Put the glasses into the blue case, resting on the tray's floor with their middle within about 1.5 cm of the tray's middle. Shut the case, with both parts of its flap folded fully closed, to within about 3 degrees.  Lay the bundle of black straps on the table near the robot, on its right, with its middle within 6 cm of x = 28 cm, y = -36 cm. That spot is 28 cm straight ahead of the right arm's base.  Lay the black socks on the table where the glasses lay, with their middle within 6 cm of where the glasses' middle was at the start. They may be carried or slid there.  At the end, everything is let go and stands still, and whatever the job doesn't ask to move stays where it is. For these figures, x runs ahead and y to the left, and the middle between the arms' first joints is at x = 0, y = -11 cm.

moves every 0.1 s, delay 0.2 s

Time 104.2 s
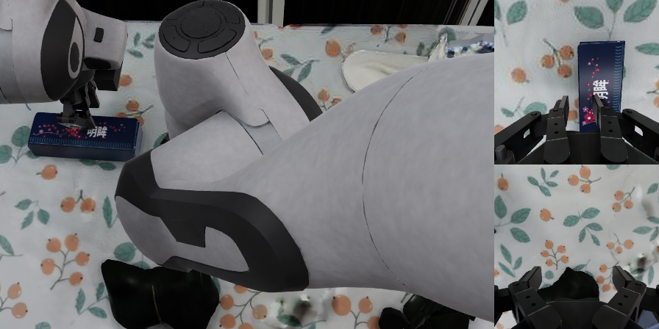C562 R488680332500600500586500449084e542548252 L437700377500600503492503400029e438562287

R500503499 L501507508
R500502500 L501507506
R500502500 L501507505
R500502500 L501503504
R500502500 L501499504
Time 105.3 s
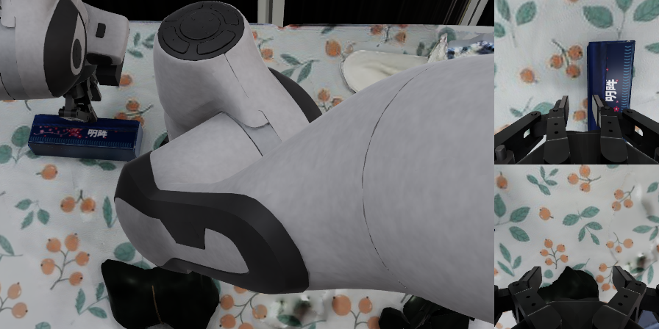C562 R488680331500600500586500449084e542548252 L438699380500600505491505401029e438562287

L487446485
L482447482
L478453480
L479461479
L482469478
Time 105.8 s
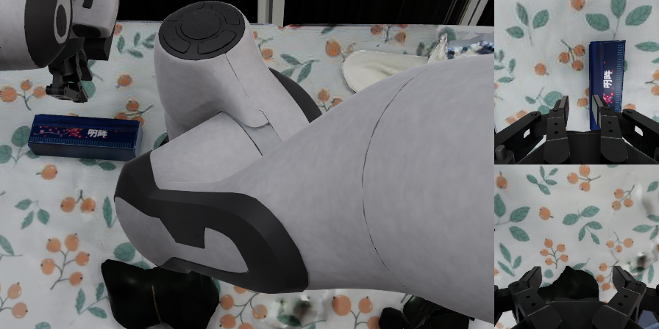C562 R488680331500600500586500449084e542548252 L436686381501600505491505401029e437558281

L485475479
L488479480
L489481480
L489482481
L489482481
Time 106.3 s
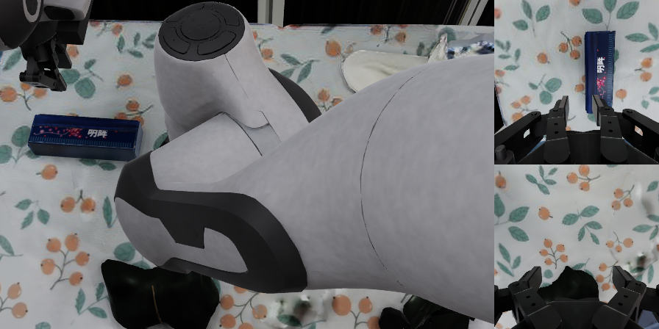C562 R488681331500600500586500449084e542548252 L432678380501600505491505401029e435554276

L489481481
L489481481
L491483481
L492486482
L493489482
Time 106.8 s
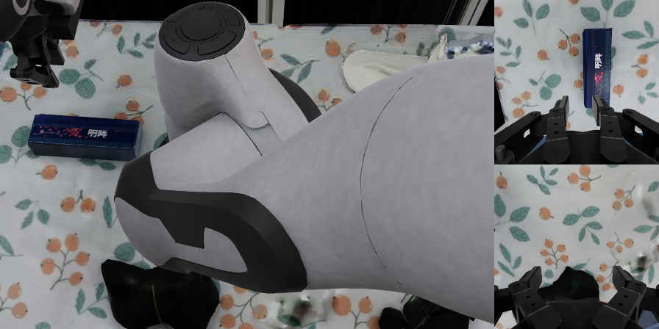C562 R488680331500600500586500449084e541548252 L430675379501600505491505401029e435553274

L494490483
L494491483
L494490483
L494490485
L495492489
